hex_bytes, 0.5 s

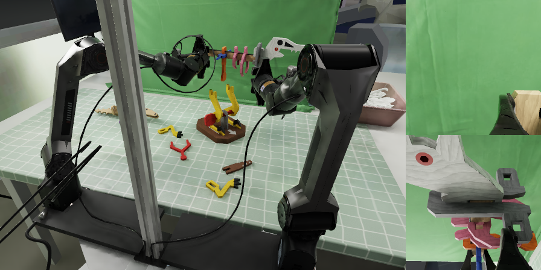R 170 282 807, -12 1 99, 2 100 0, 32. L 8 248 953, 25 -1 97, -3 -100 -1, 24. Camera 531, 0 54 84, 100 0 0

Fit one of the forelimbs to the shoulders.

800805751800800800AF2800800800800800800FFF
